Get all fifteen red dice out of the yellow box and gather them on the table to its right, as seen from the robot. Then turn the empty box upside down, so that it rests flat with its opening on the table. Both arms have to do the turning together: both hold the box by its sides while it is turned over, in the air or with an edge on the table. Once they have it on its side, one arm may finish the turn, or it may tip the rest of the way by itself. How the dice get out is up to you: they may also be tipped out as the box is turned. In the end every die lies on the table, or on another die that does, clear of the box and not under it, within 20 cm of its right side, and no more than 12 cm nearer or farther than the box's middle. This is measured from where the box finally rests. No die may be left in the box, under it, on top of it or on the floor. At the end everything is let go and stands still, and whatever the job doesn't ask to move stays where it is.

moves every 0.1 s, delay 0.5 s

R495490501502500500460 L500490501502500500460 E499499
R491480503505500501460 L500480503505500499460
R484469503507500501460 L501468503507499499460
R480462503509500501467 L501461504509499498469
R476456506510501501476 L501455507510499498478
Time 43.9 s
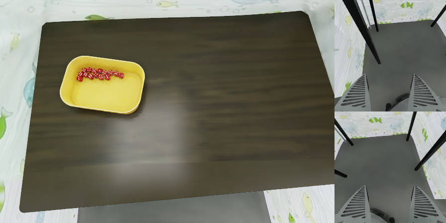C574 R555706190499587550600501500119e546601070 L447709186501588548600499501118e434601069 E500533

R475454507510501502493 L501452509511499498495
R473452510510501502500 L502451512511499498500
R474453512510501501500 L502452513510499497500
R472454515510501502500 L502453516510499497500
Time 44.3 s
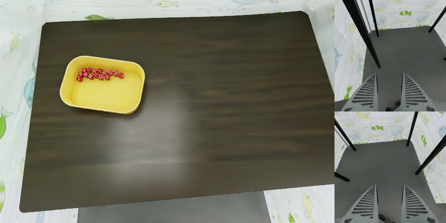C574 R550695192498582558600503500050e544599064 L448697188501583556600498501050e434600063 E500533

R472455516509501502500 L502454519510499498500
R472457519508501502500e495498498 L502456522509499498500
R471458522508501502500e496500503 L502456525508499497500
R471459528508500502500 L502459529507499497500
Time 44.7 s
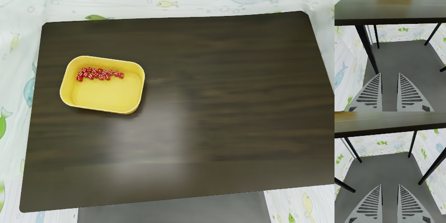C574 R540676196497573569600505499042e539596057 L448678193502574567600495502043e434598055 E500533

R468459531507500502500 L502461531506499497500
R468462535505501502500 L502464535505499497500
R467467535504501502500 L503466538504499497500
R467472538503500502500e490504538 L503471541503500498500
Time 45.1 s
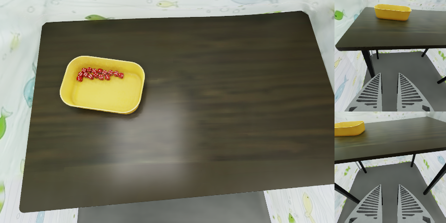C574 R528660203496565576600508499042e535594056 L448661202503565576600492502043e435598055 E500533

R466475540501500502500e493503543 L502475543502500498500
R467478543500499502500 L501479546500500497500
R465480545 L502481549499500497500
R468485544499499502500 L503484548
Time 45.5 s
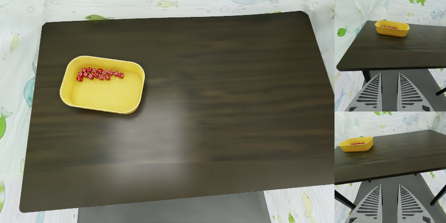C574 R516645215495558581599511499042e530595064 L449647215504559580599489503043e436601065 E500533

R471488542497500502500e492491552 L503487546499500498500
R477491535497500502500e499493546 L501492538498500498500
R486493531 L502494532498500498500
R494497518 L502497517
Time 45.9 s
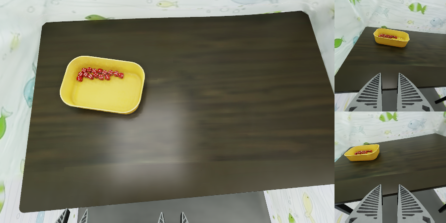C574 R502637230493558581599513499042e525594080 L449639232506559580599486503043e437602083 E500533

R498497508 L501498506
R501498502
hold
hold
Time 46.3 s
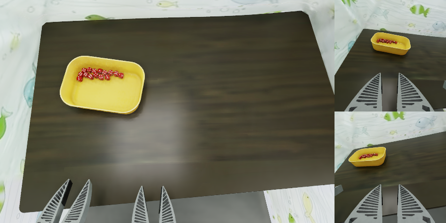C574 R493635244491561579599515499042e522591095 L450636247507561579599484503043e437600099 E500533

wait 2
B505501501
B510502501
B515503501
B519503500
B521504500
B521504500
B522505500
B522505500
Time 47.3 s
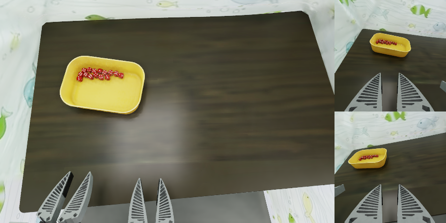C574 R492634246491560579599516499042e521590100 L450636249508561579599484503043e436599104 E500533

B522505500
B522505500
B522505500
B521505500
